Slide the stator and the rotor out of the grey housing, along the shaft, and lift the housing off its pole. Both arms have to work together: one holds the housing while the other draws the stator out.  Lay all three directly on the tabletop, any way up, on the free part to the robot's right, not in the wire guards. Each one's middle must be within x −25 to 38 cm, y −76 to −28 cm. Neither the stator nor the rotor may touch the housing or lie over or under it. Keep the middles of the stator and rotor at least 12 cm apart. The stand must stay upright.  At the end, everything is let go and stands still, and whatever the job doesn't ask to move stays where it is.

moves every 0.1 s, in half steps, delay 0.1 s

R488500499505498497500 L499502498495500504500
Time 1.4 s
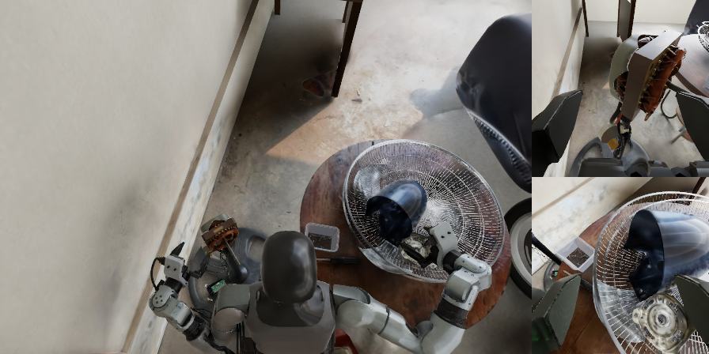C563 R598713316460559570588504547082e591702250 L446737314540522589592495460082e460745251

R479500497509498496500 L499502498492500511500
R454502502519490489500 L499508498485502520500
R435504508525484484500 L502514499480504527500e477466466
R411514522534476477500e477542471 L502528499476504533500e479462459
R391522536536470474500e480546481 L509536500476506533500
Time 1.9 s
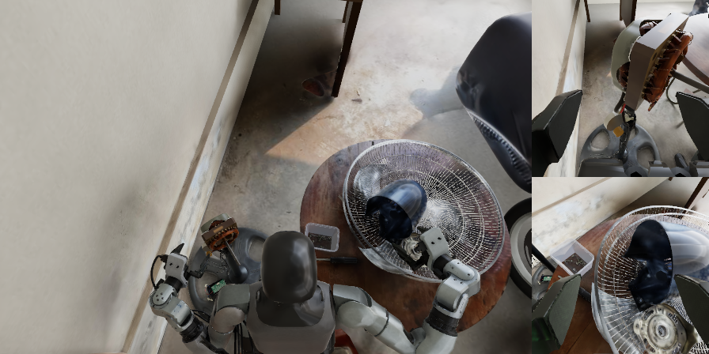C563 R592714316462552576587491549082e589708247 L446740313536536586592501460082e458742249

R373528549539462475500 L513548505479508534488
R368532553537458476500 L510562502477508540488
R367538552535456477500 L516584501479512541480
R366542550534456477500 L521600503484514541486
R364538540534454479500 L534610506500516533491
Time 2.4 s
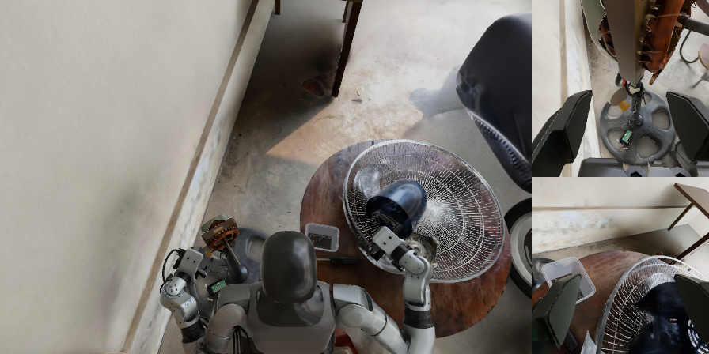C563 R567720327450537578568461563082e586718248 L448753313529559575587517453061e459737243

R362538530535454481500 L541612507513516527500e559506479
R361534515534454484500 L543596511529516515500e555512490
R360532504535454486500e510512555 L543578515537518507500
R360530489535452486500e508512558 L528550518540514492500
R360530480536452487500 L519532517541512483500
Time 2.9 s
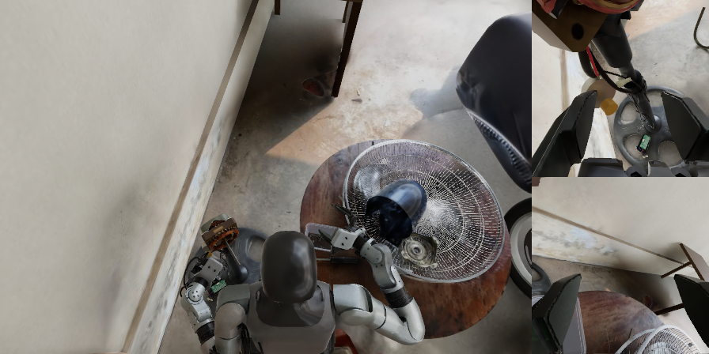C563 R539726333431525568540435565082e588725260 L455774316528551581580534450056e468740241

R365532471538454491495 L503510516536508472500
R368536465539454493495 L494496516531506468500
R375540455538452495500 L487488515524506462500
R378542452538450495500 L485484516521506459500
R385546448538450495500 L484482514517508457500
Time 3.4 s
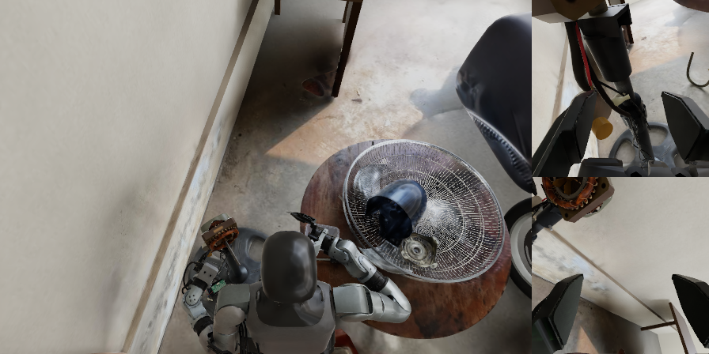C563 R512732329413512548516415551077e584732274 L456777320542524587583528452056e465745249

R391546447540450496500 L486482513513508456500
R399544446541452498500 L488484512508508456500
R405542448540450501500 L490484511505510455500
R415534452540452501500 L492488511502510457500
R423530454538452502500 L495490509499510461500
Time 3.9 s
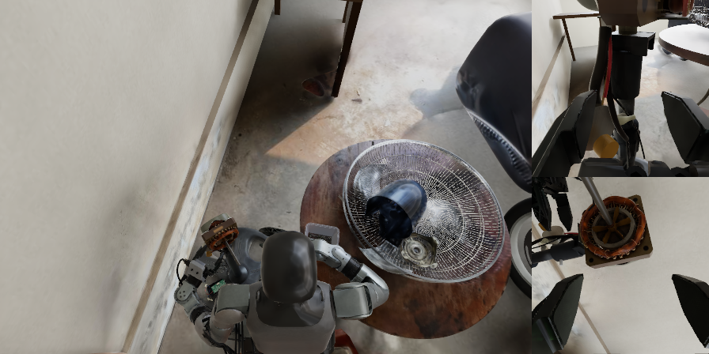C563 R491740322402503519502403525077e573739286 L454773324553502585585505447056e460747258

R438520463535458503500 L499494507497508470500
R450516468529462502500 L500494504499506478500
R464506475521472501500 L499496503499502489500
R472502482514480502500 L497496504e485492501
R482494484506488504500 L497494504e484492499
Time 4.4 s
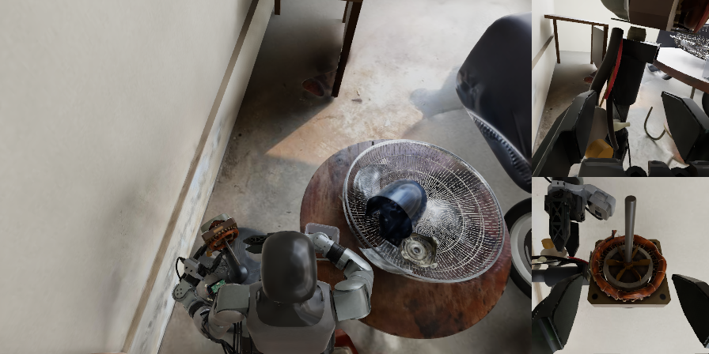C563 R480745318400501495498400503077e565738297 L455773325556494582582489443056e458748262

R488492488504492503500 L497494504
R492488488502494504500 L501496502
R493488490504494503500 L499496503
R493488490504494503500 L496496502
R493488490504496503500 L496496502
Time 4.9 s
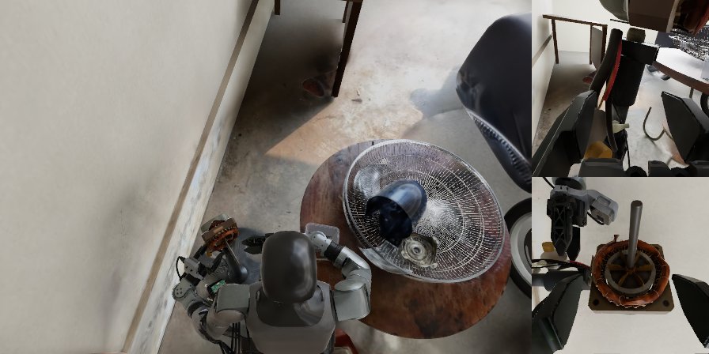C563 R479746317400502493498400502077e563738298 L455773325557494582581488443056e457747262

R493488490502496504500 L496496502
R491486491502496504500 L497494504
R493486490502494504500 L497494504
R493486490502494504500 L497494504
R493486490502494504500 L499494503
R493484490502496504500 L499494503
R493484490502496504500 L497494504
R491484491503496505500 L499496503
R491482491503494505500 L498496501
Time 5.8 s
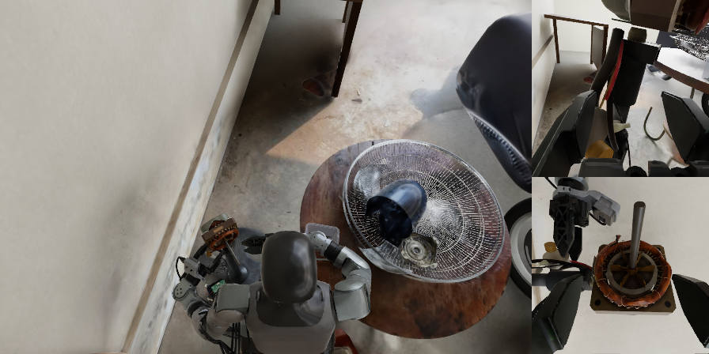C563 R479746317400502492498400502077e563738298 L455773325556494583582488444056e457747262

R493484490503494505500 L498496501
R493488490502496504500 L499494503
R493486490 L497494504
R493486490 L497494504
R493486490504494503500 L497494504
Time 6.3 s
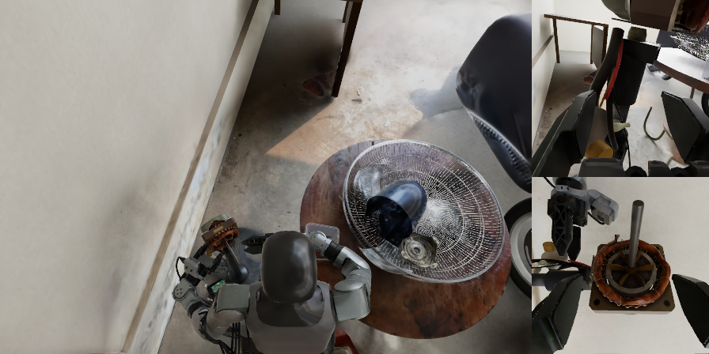C563 R479746317400502493498400502077e563738298 L455773325556494583582488444056e457747262

R492486488502494504500 L497494504
R492486488502494504500 L497494504
R493486490502496504500 L498496501
R493486490502496504500
R493486490502496504500
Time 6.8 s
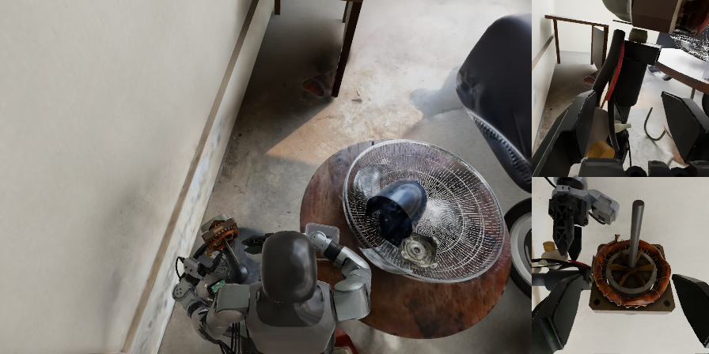C563 R479746317400502493498400502077e563738298 L455773325556494583582488444056e457747262

R492484488502494504500
R492484488502494504500
R494486492502496504500
R495486494
R495488494
R495488494
R495488494
R480486490503496505490 L505496511502504499500
R465484486504496505490 L510494522
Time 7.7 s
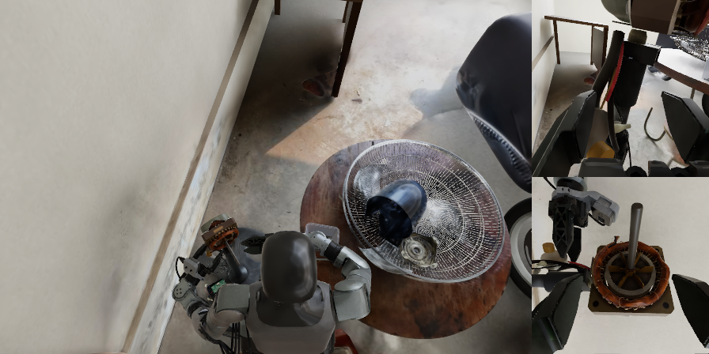C563 R479746317400501492498400502076e563738298 L455772325556493582582489443056e457747262

R448484483507494506481 L515492531499510498500
R442488485506496504486 L519494531497514499500
R449492486505496502483 L521498530498516501500
R460496490505498502490 L523504525496516502500
R471498494504498500489 L521508517496514500500
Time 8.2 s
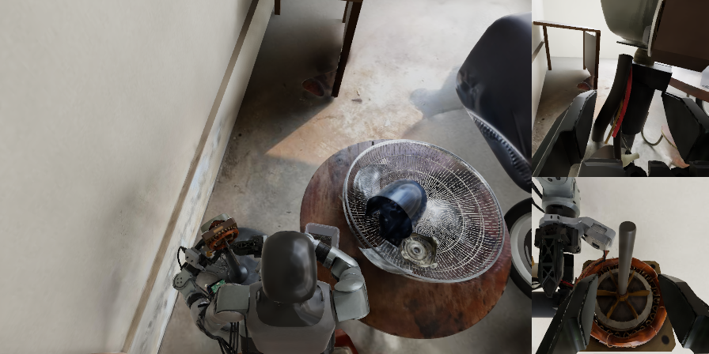C563 R469744314401498490502400499049e556740299 L457769332562491578577490438056e455747267

R472496493504498500493 L519508511496512500500
R484494494 L512508506496508500500e488494508
R490494494 L507506501496504502500e489494501
R495494494503496501460 L503502501498500501460
R495492494504496503460 L504502500499500498460
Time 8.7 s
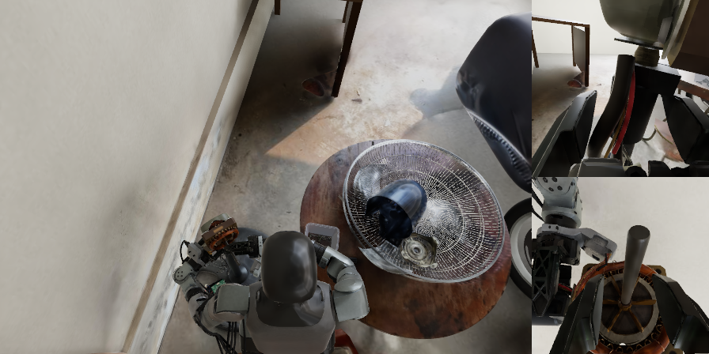C563 R466744314400499491501400499034e553740300 L460770334567493574573489432049e453746270

R495492494504496503474 L503500501499500498460
R494488492502496504493 L500500504499498498461
R494488492502496504493 L500500504499498498461
R494488492502496504492 L500500504499498498461
R494488492
R494488492
R494488492
R494490492
R495490494
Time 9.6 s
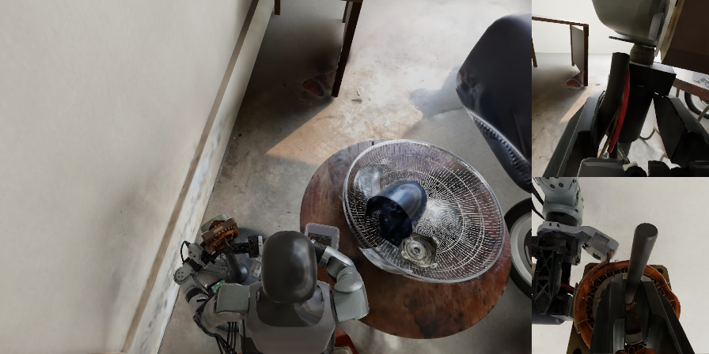C563 R466745315400500491501400498009e553740300 L460770333568493573573489432040e453746269

R495490494
R495490494
R496490495
R495490494
R495490494
R496490495
R495490494
R495490494
R496490495
R501496488
R508502483501500502492
R512500474
R516498468
R523494456501494502492
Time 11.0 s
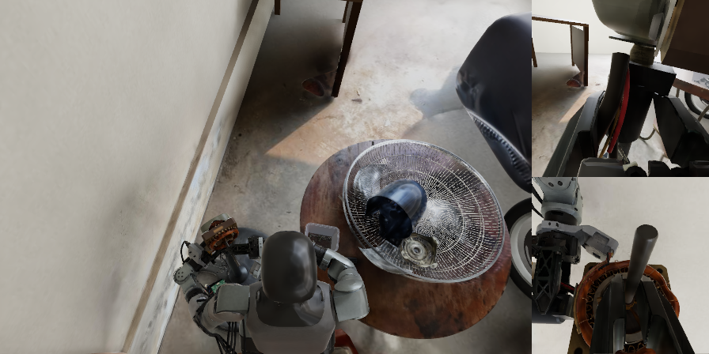C563 R466745314400499493501400498009e554741298 L460770333568493573573489432040e453746269

R526494452
R522488457501490506492
R521484459502484508492
R525482468502470508492
R532476474501460511492
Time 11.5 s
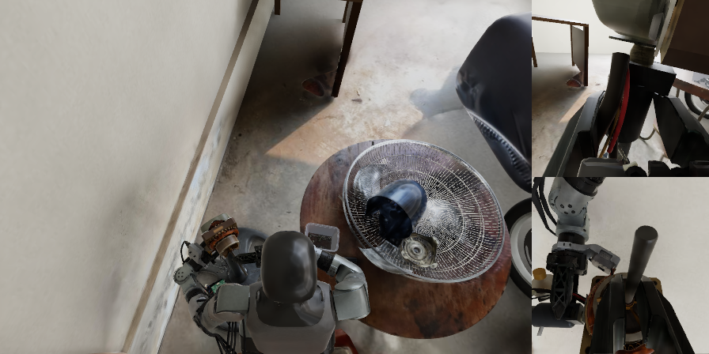C563 R472747306401502486499400497009e560741295 L460770333568493573573489432040e453746269

R563462501492472515492
R592458521486488513492
R611466534484512508492
R606458541485530509492
R589452542486540513493
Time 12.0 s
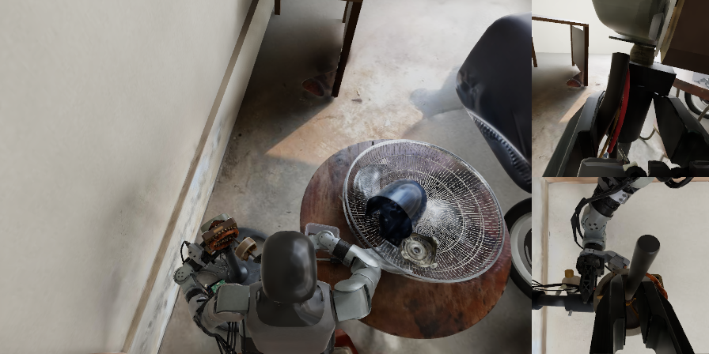C563 R490748306403505475494400503009e571734297 L460770333568493573573489432040e453746269

R579458555493546508493
R567454548494544512492
R563454545495542513492
R559462554496546511492
R559464559498546510492e523484451
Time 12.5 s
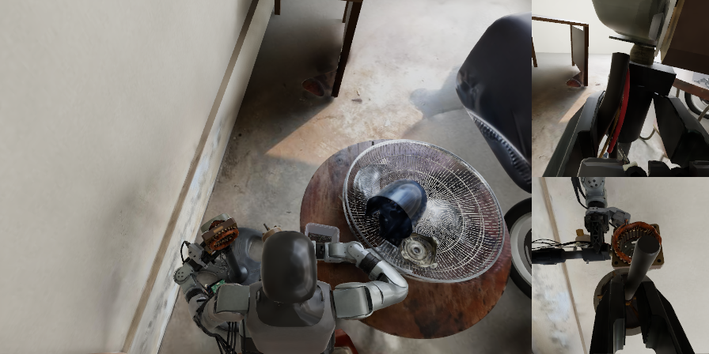C563 R508748315401508508493401513009e585729284 L460770333568493573573489432040e453746269

R552462559496544511492
R551466562498544510492
R549468570497546508493
R545470572497546508492
R539472577497544508492
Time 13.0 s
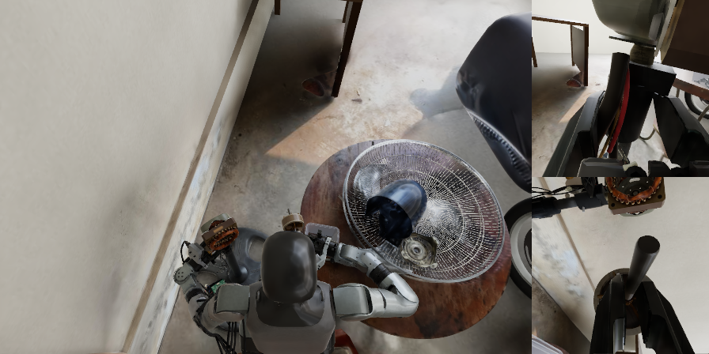C563 R519747327409511540498402522009e588727276 L460770333568493573573489432040e453746269

R537476582497544508493
R530478587497544508493
R528480593497544508493
R527478600498544510492
R529482604497546508493
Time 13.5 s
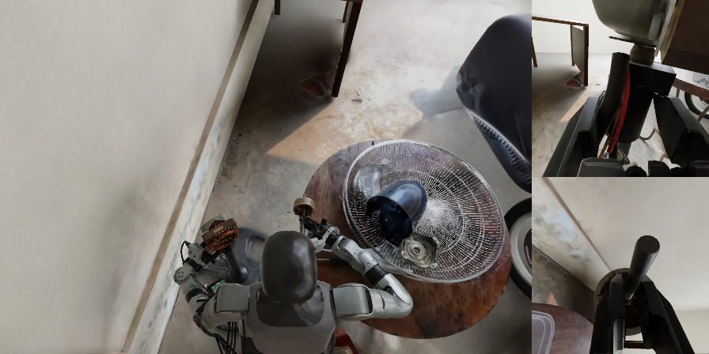C563 R525748344426515565507405530009e585731276 L460770333568493573573489432040e453746269

R536490605496546506492
R540494603496546506492
R547496599497544508492
R552498597497544508492
R561500591497542508492
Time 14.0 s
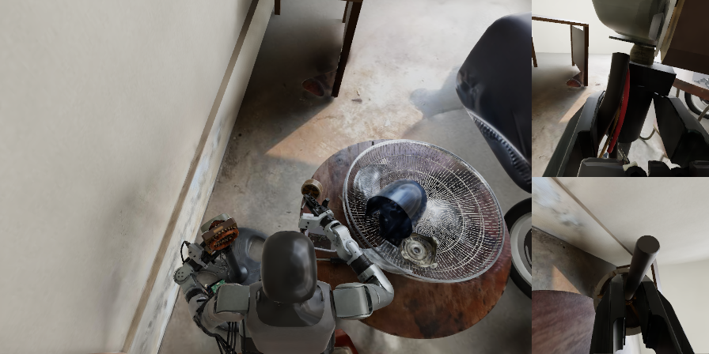C563 R532752364450520584523409535009e577737284 L460770333568493573573489432040e453746269

R566502588496542511493
R565510577498542514493
R562516570499540516493
R546520551501532515493
R536520538502526514492
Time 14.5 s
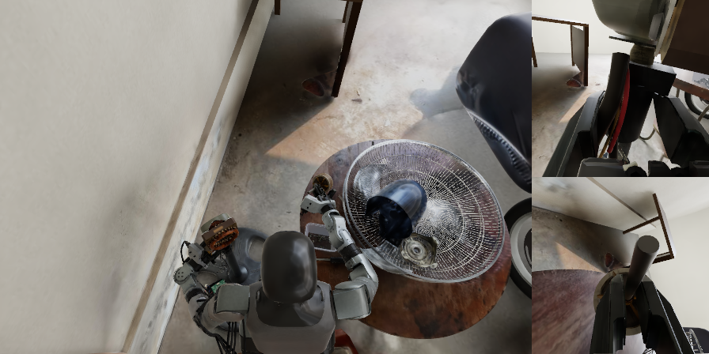C563 R543762378475528593542417537009e569739292 L460770333568493573573489432040e453746269

R521512526506516508492
R509506520511506504492
R504496518513500500493
R503504512509500500493
R503508507
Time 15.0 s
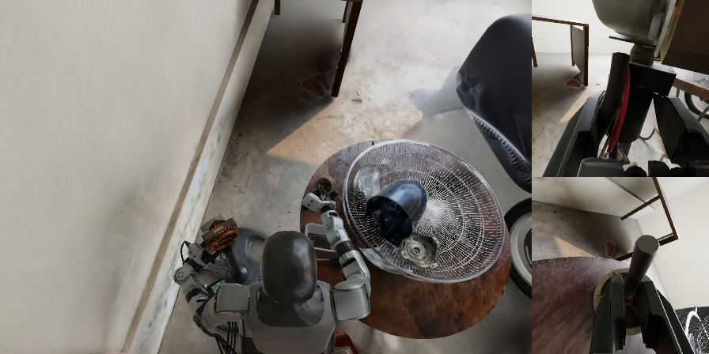C563 R546769381483528595550420533009e564740295 L460770333568493573573489432040e453746269

R502514504
R501512502
R502510499
R503510496496498495493
R503510496496498495493
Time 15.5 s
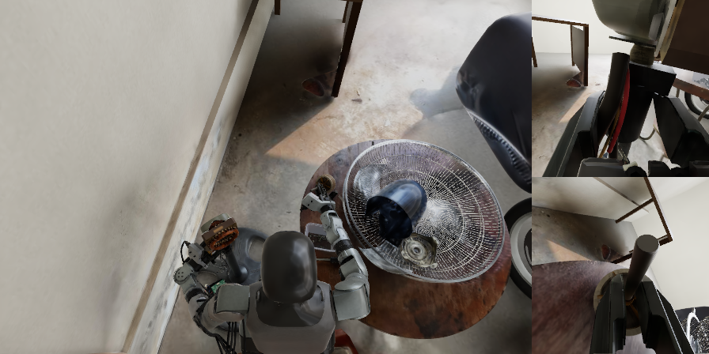C563 R546769383483524596551419529009e563740297 L460770333568493573573489432040e453746269

R503510496496498495493
R503508496496498495493
R503508496496498495493
R504508498496498495492
R504508498496498495493
R503510496496498495492
R503508496496498495493
R503508496496498495492
R503508496
R504508498496498495533
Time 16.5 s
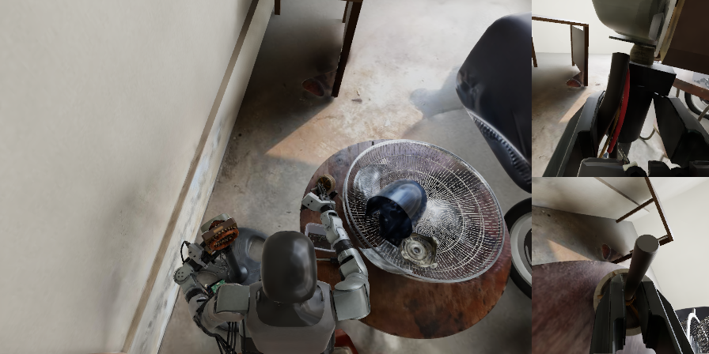C563 R546769383483524596551419529009e563740297 L460770333568493573573489432040e453746269

R503508496496498495533
R504504498498500496524
R504500500501500497506
hold
hold
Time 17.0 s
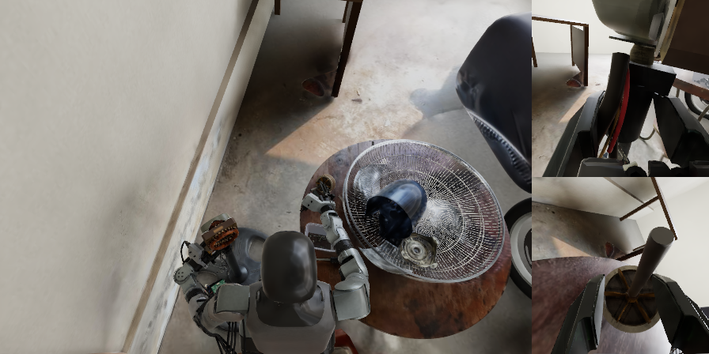C563 R546771382483527595550420532039e563740297 L460770333568493573573489432040e453746269

hold
R487488502
R471478500
R439460502
R417448502
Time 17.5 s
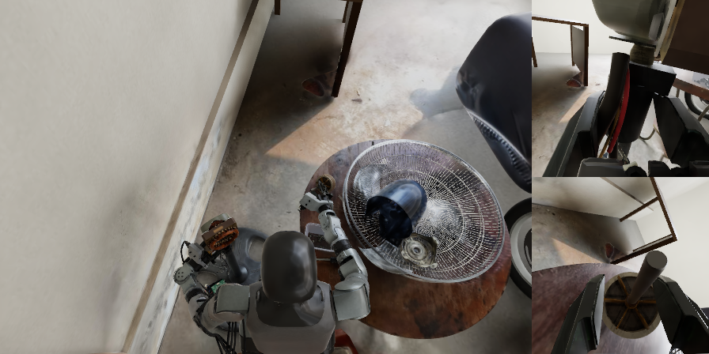C563 R543769382483527595551420532040e562740297 L460770333568493573573489432040e453746269

R396436496503488492500
R387424491507478486500
R385424463511462481500
R389430438515452480500
R397432409521446479500
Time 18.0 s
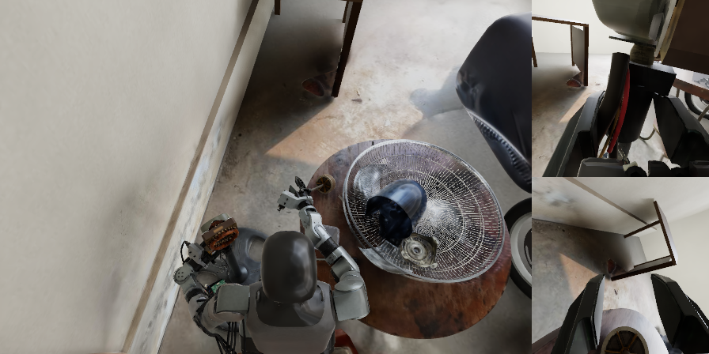C563 R520757379470527592540416537040e558740298 L460770333568493573573489432040e453746269

R403436393522444481500
R411436383524442484500
R416434378524442489500
R419438375524442491500
R420440374525442493500
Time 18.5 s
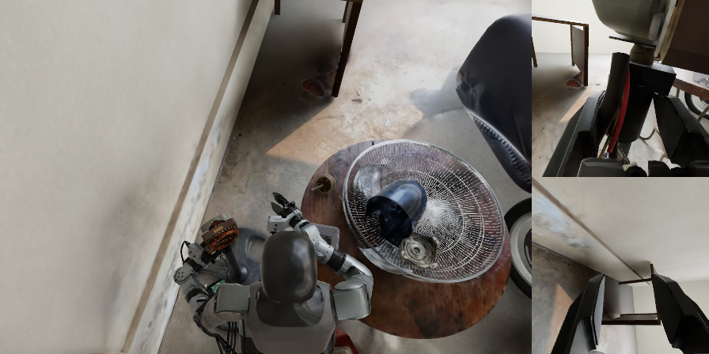C563 R501744356437520575513408536040e565740294 L460770333568493573573489432040e453746269

R419450375528442493500
R416458374529442495500
R410466385530450499500
R411472396531456501500
R415480423529468504500
